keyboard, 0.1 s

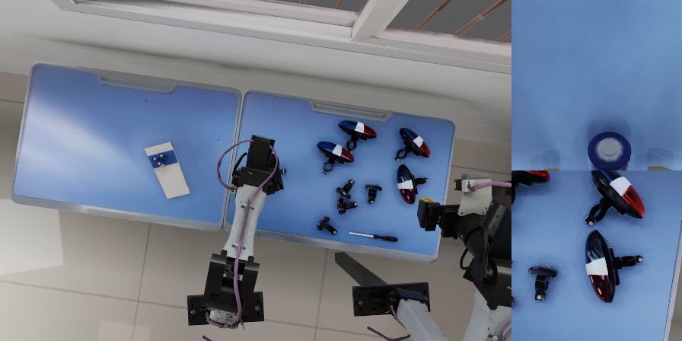R 411 912 -32, -1 87 48, 100 -1 4, 94. L 59 1199 36, 35 93 8, -19 -1 98, 33. Camera 1217, 0 100 4, 100 0 0

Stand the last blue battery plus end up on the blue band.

L> z2
